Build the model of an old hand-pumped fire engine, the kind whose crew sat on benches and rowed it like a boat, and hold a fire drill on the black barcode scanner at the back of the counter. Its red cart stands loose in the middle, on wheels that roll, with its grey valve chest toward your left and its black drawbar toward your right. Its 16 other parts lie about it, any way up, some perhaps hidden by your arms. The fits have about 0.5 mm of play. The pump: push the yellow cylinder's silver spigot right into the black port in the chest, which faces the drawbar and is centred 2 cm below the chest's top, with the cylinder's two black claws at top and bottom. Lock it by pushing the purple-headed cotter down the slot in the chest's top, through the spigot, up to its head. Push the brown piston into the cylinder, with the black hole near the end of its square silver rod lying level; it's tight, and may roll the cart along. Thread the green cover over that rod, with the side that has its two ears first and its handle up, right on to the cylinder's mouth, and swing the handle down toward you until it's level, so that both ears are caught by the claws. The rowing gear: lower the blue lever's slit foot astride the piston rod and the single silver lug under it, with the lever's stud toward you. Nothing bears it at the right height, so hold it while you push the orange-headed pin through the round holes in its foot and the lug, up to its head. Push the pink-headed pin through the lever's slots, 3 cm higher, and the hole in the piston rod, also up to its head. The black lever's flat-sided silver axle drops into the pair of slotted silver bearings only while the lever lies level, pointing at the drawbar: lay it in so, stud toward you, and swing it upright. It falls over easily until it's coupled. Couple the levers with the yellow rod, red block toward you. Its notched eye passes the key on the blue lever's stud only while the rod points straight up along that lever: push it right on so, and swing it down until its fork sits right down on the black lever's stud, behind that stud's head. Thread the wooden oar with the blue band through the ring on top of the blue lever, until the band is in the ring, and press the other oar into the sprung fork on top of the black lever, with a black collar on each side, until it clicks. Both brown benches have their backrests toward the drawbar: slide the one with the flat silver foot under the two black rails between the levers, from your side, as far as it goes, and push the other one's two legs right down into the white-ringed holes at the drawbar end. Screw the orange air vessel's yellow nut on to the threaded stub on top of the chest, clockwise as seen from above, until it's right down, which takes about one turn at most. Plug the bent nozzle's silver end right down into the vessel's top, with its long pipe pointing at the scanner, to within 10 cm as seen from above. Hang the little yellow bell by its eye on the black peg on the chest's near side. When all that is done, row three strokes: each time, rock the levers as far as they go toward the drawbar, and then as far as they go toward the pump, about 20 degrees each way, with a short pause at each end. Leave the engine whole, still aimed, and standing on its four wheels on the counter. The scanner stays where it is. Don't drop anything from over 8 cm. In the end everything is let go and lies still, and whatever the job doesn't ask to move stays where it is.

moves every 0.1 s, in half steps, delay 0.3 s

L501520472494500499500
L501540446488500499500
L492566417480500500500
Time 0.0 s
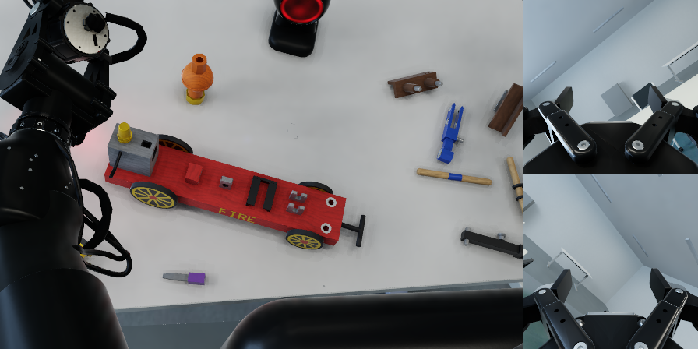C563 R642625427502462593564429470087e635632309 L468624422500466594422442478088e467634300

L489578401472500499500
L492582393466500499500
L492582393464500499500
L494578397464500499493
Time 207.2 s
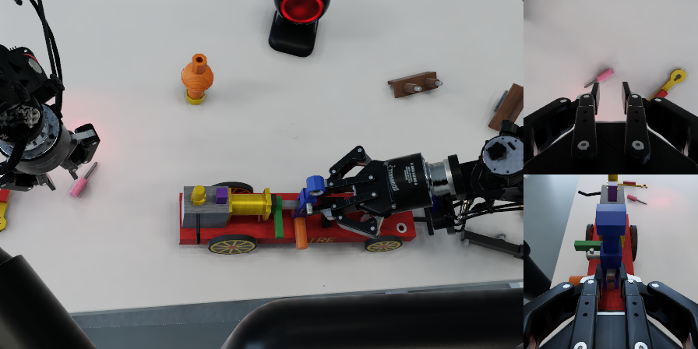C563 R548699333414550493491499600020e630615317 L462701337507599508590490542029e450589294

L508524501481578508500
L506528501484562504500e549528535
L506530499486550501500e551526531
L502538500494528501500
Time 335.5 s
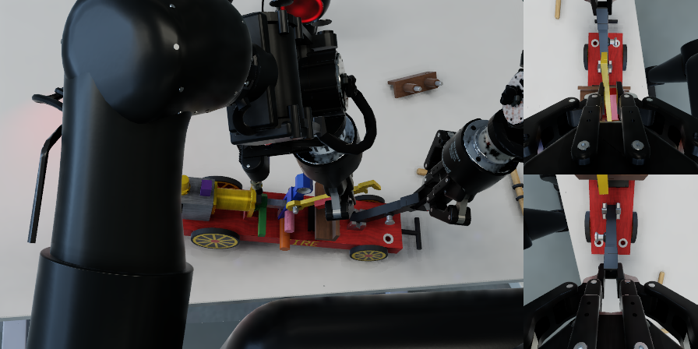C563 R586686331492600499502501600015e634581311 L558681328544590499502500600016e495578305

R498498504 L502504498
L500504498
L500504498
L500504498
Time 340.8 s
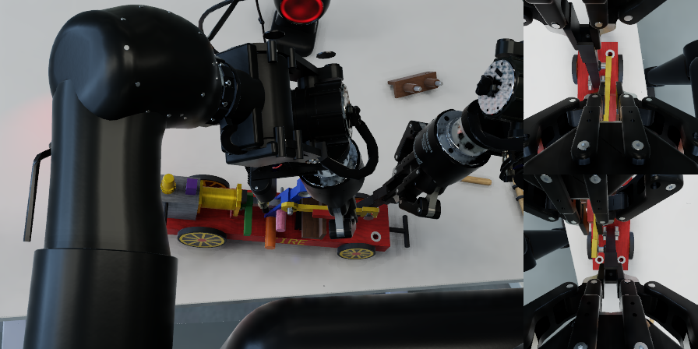C563 R574683332486599500502500600015e616570311 L561691326543590498502501600015e490592311

L500504502
L502510502
L502514502
L500516498
L498518498e491524505
L498518498e491524505
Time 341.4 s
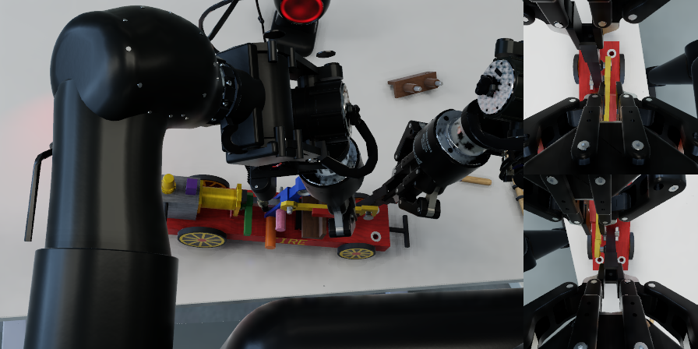C563 R574683332486599500502500600015e616570311 L562691327543590498503501600015e491593311

L500500500500500500500
L500500500
hold
hold
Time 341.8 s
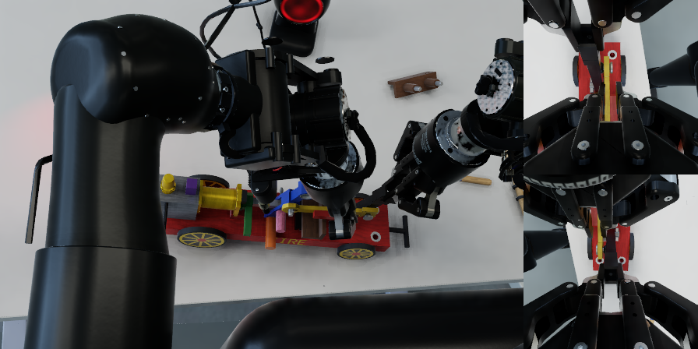C563 R573683331486599500502500600015e616570311 L562693327544590499503500600015e490595311

hold
R500500500500500500514
hold
R500500498500500500496
R500502498500500500491
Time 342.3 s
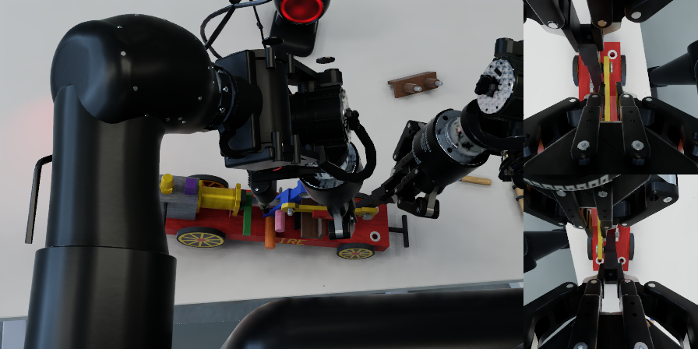C563 R573683332486599500502500600017e616570311 L562693327543590499503500600015e490595311

R500502498500500500494
hold
hold
hold
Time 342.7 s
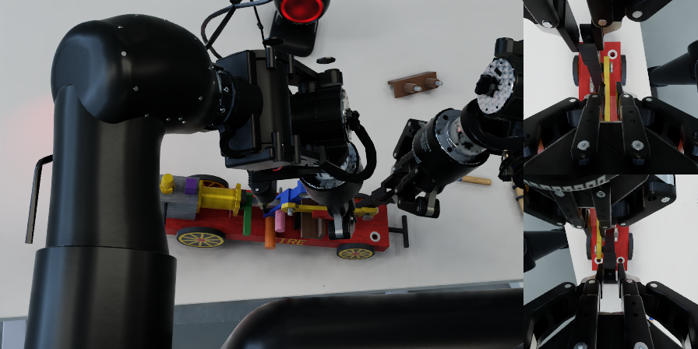C563 R573683332486599501502500600018e616570311 L562693327543590499503500600015e490596311

L500504498498498500500
L500508496
L498510496496498500500
L498512496
Re488492497 L498508496
Re488492497 L498506496
L496504496
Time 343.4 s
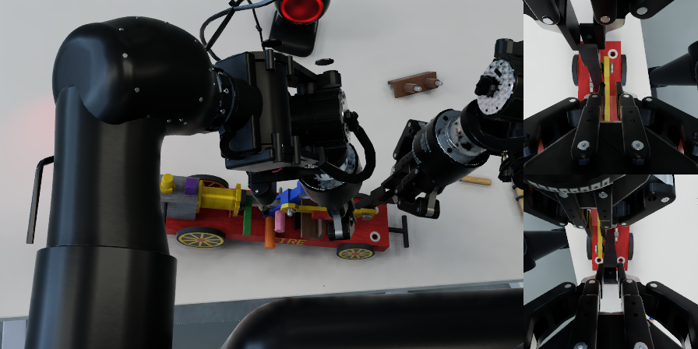C563 R573683332486599501502500600018e616570311 L562694327543590498502501600015e490596311

L496504496
L496504498
L496504498
L498504498
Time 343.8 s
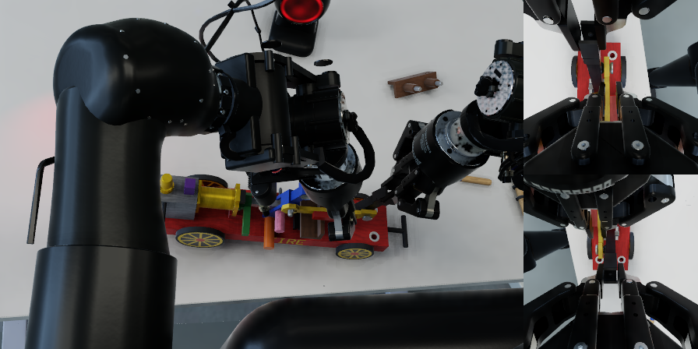C563 R573683332486599501502500600018e615570311 L562695327544590498502501600015e490597311

L498504498
L496504498
L496504496
L496504498
R500500500500500500509 L496504498498500502514
R500500500500500500509 L496504498500500502509
R500500500500500500506 L500502498500500500505
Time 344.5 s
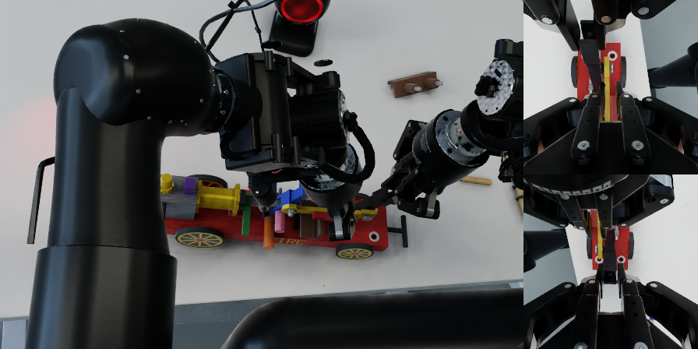C563 R573683332486599501502500600018e615569310 L562695327544590498502501600015e490597311

hold
hold
hold
hold
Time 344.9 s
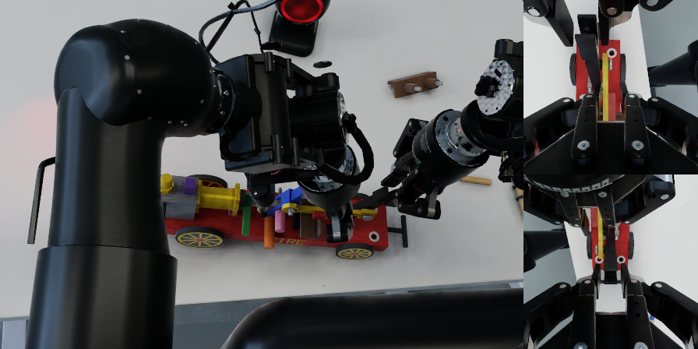C563 R573683332486599501502500600026e615569310 L562696326543590498502501600024e490597311

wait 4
R502478502 L492476499
R506458503 L484454500
R511454515 L475442510504498500500
R516460522504498500500 L472442515506496503500
R530464547512492499500 L468444517508494503500
R538468564518488500500 L468444519512492503500
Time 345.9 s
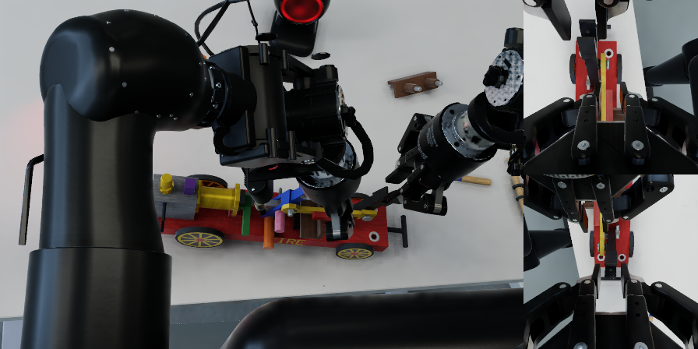C563 R574678331486599500501501600026e616567308 L560690326543590497502502600024e488593311

R550472585524484498500 L466446521512490503500
R559476598531478495500 L466446521512492501500
R561494600535474491500e512502497 L453440528518488504500e478430462
R559510596537472491500 L443430533522484506500e478418452
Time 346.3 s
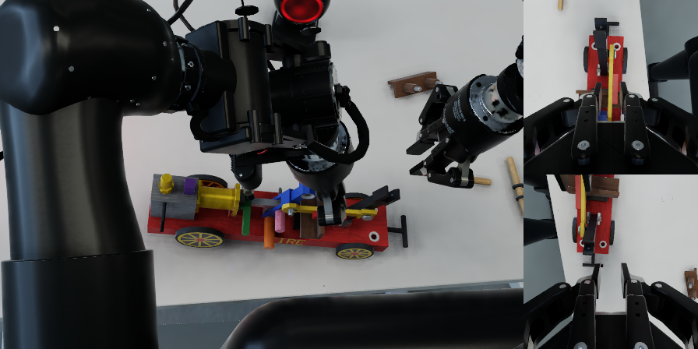C563 R580672341487599508493491599026e620564305 L554680328541591504498497600024e482584307

R556534586535470487505 L422430543529482507500
R555552580536472485505 L407436549532478505500
R550570569534472481505 L393454550532474505500
R546580561532474479500 L395464552534474505500e457464448
